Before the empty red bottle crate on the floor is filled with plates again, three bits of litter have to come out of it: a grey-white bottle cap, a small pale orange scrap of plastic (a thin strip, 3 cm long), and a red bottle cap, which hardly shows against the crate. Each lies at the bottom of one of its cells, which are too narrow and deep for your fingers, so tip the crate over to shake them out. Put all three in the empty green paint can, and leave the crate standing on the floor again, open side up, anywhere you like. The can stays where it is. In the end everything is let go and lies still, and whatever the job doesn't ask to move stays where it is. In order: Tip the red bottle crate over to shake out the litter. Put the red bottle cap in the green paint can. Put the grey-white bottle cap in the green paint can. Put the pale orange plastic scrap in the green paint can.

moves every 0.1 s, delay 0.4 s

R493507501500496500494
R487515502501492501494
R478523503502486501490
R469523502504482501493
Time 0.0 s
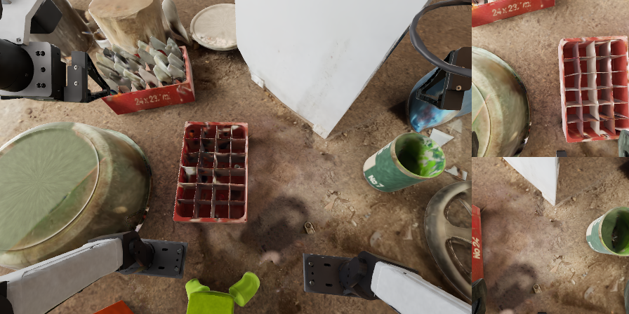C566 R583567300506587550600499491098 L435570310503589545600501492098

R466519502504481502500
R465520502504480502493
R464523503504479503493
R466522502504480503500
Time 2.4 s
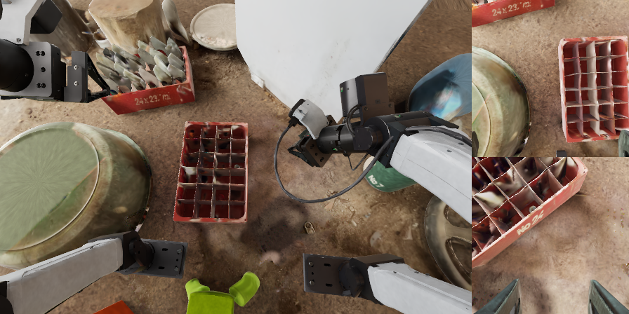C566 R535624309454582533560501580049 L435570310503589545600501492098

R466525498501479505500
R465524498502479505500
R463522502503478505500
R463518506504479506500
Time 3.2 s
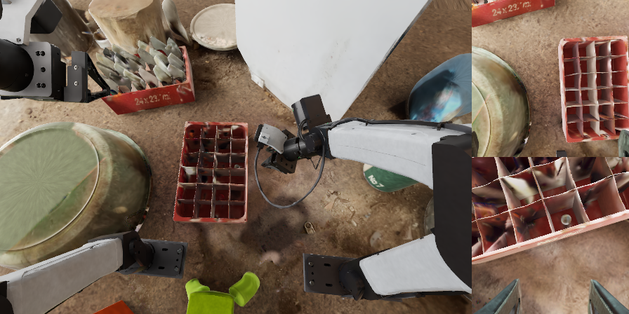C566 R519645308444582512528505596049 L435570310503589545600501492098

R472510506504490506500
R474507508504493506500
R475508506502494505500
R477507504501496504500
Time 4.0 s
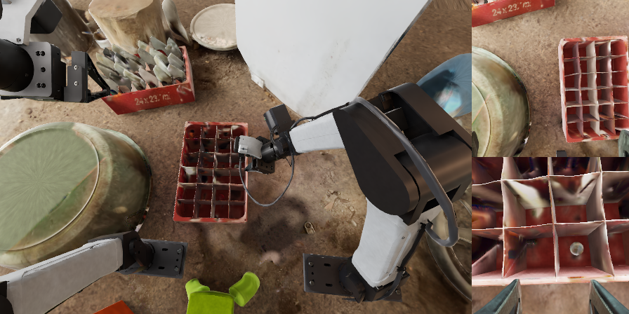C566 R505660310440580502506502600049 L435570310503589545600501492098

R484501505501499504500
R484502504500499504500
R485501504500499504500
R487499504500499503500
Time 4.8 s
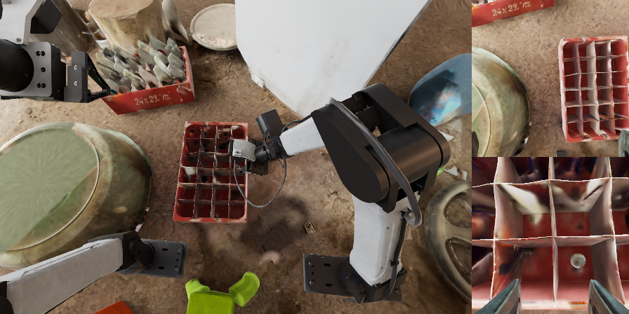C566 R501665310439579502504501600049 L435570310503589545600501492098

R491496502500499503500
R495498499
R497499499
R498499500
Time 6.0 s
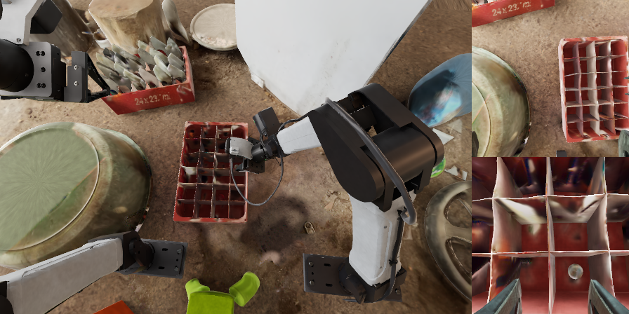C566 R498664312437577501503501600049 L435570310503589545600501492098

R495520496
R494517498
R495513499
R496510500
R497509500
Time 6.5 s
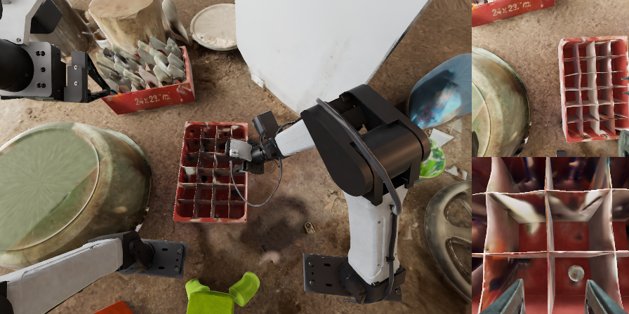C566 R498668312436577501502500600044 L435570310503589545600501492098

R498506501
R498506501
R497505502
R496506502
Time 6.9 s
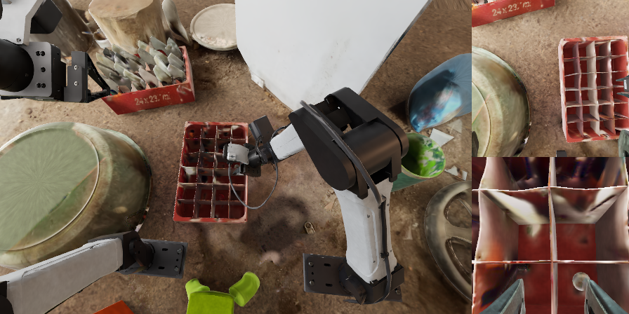C566 R495673311436577501501500600044 L435570310503589545600501492098

R497506501
R499504501
R501503501
R502502502
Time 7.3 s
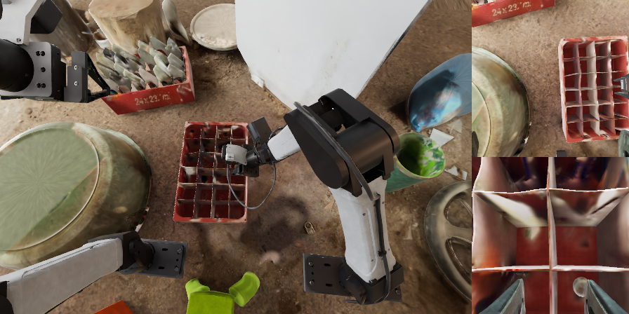C566 R494675311436577500501501600044 L435570310503589545600501492098

R502502502
R502502501
R503502501
R503502501
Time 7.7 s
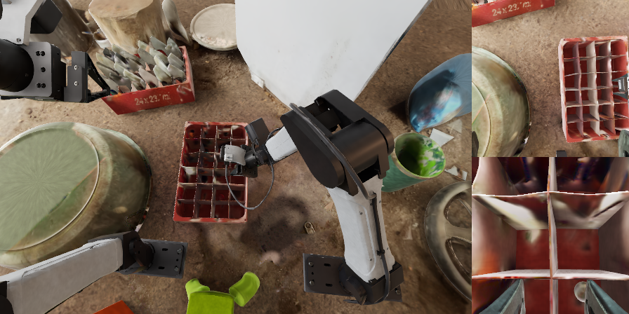C566 R493675311436577500501501600044 L435570310503589545600501492098

R503502501
R502501501
R502501500
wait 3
R501500499499500500462
R501500499499500500462
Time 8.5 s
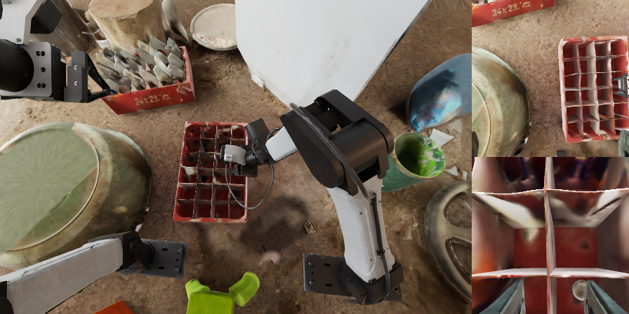C566 R493676312437577501502500600044 L435570310503589545600501492098

R500500500500500500485
R501500502
R501500502
R501500502
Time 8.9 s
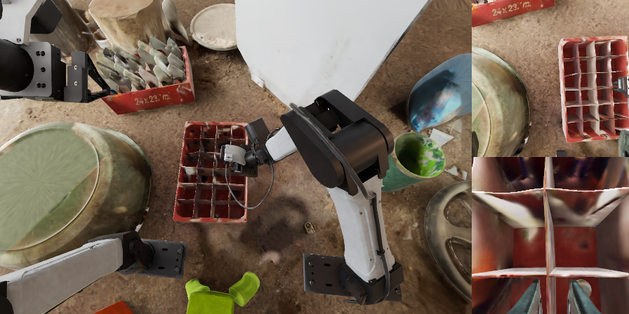C566 R493676311437577500502501600012 L435570310503589545600501492098

R501500502500500499496
hold
hold
hold
hold
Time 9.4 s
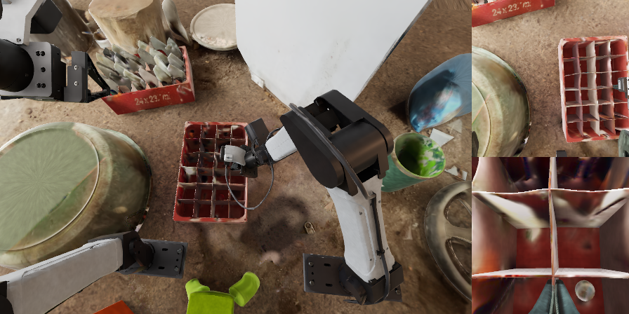C566 R493676311436577500502501600003 L435570310503589545600501492098

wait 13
R493490505503499504498
R485480510505498509498
R475464516509495516498
R466447522512493522498
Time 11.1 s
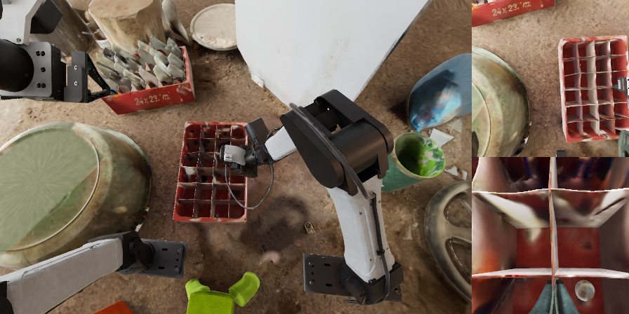C566 R493676311437577500501502600003 L435570310503589545600501492098

R464426521512496523498
R467429515509496521499
R468431513508495521499
R468431513509494521499
R468431513509494521499
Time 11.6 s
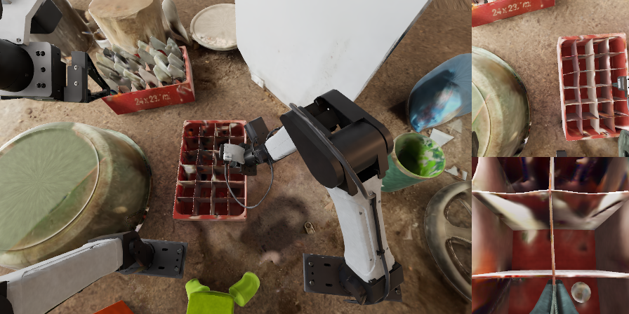C566 R492675313436577503501497600002 L435570310503589545600501492098

R468431513509494521499
R469431513509494521499
R470433511508493520499
R470416510509494520499
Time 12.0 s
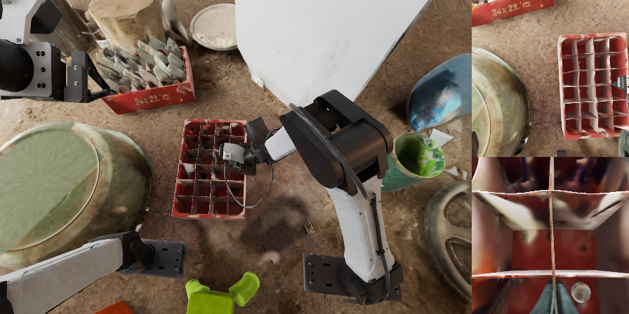C566 R492675314436577504503497600002 L435570310503589545600501492098

R474426506507494518499
R478423502505502514499
R480423498502509511499
R484428495499515508499
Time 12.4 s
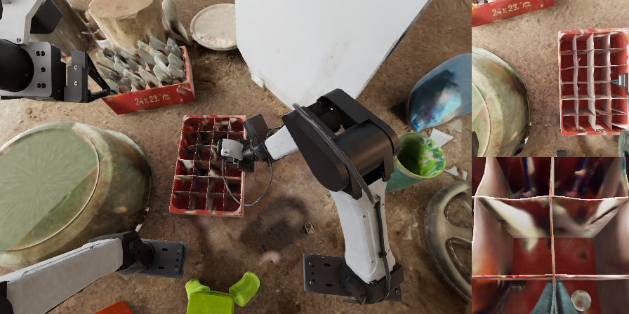C566 R490669317433574509505493600002 L435570310503589545600501492098

R486433499498519507499
R490441503498522506499
R494448506497525505499
R497454507497526504499
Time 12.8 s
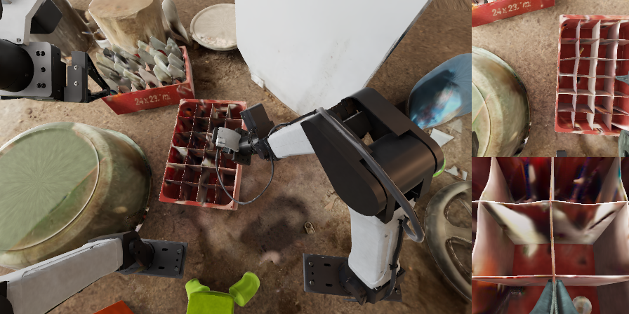C566 R487654319432571519514487598002 L435570310503589545600501492098

R499457508497527503499
R498460507497527503499
R497461507498528502499
R496461508498528502499
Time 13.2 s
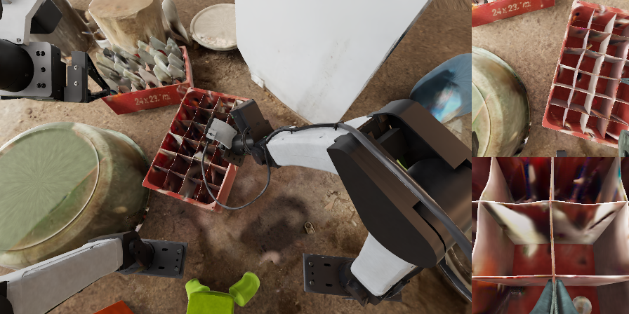C566 R486643317438573529536492593002 L435570310503589545600501492098

R495459511499528502499
R494455516501529503499
R492450521503529503499
R492447523505530503499
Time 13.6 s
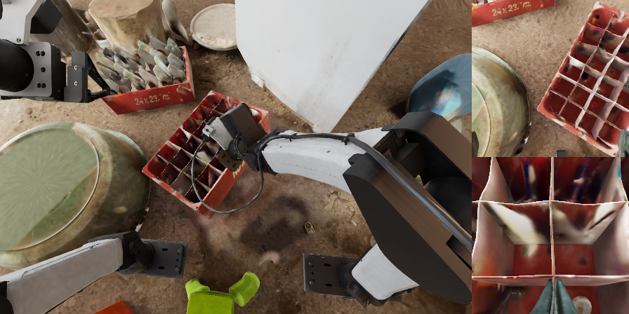C566 R488642312452581534558500582002 L435570310503589545600501492098

R493448522505530503499
R496453519504529501499
R500457516502529500499
R502461513501529499499
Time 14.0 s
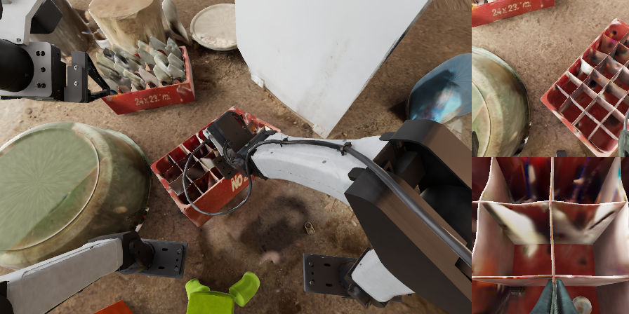C566 R491644306468590530576505565002 L435570310503589545600501492098

R503465512501529498499
R503469511500528497499
R504473509499528496499
R505479507498527495499
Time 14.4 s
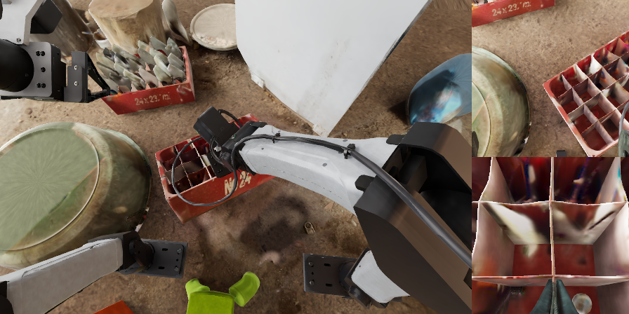C566 R491639303479594526590508544002 L435570310503589545600501492098

R506485504496527494499
R507491501494526494499
R508494498492525494499
R508495495490525495499
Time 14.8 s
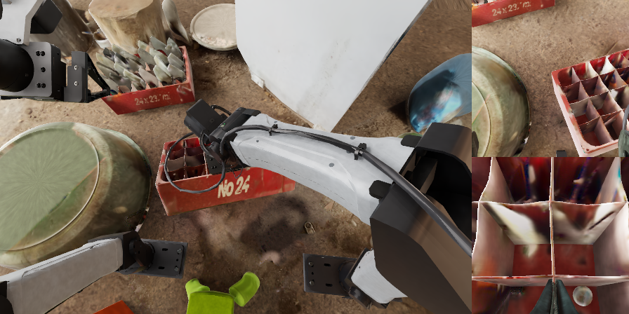C566 R493632299488598519598509515002 L435570310503589545600501492098

R507494493489524496499
R506494493489524497499
R505494492488524498499
R506495491487524498499
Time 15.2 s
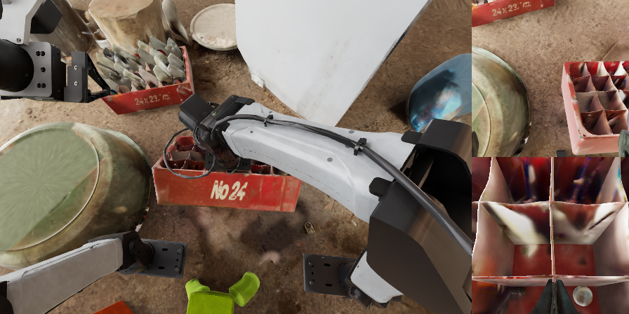C566 R494631296494599509600507493002 L435570310503589545600501492098

R506496490485525498499
R506496488484524499499
R505497486483524501499
R502496485483524503499
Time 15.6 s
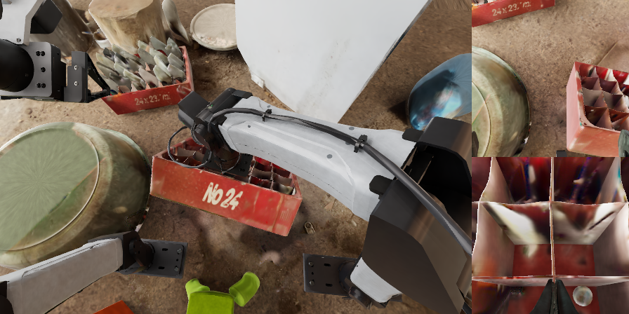C566 R494628290493600497594506467002 L435570310503589545600501492098

R502496481481524504499
R503496476480523505499
R503495473479523507499
R501490472480523510499
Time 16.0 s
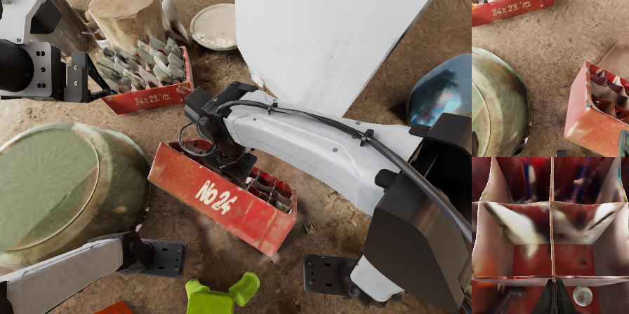C566 R494627288487598486583503445002 L435570310503589545600501492098

R498484472480523513499
R494482473481522516499
R491482471480522518499
R490488469479520518499
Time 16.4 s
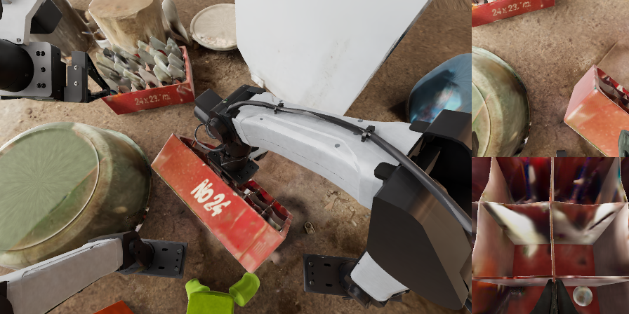C566 R494629284480595478571499429002 L435570310503589545600501492098

R490493467477519518499
R492497470478515517499
R493498473480512515499
R494498477483507514499
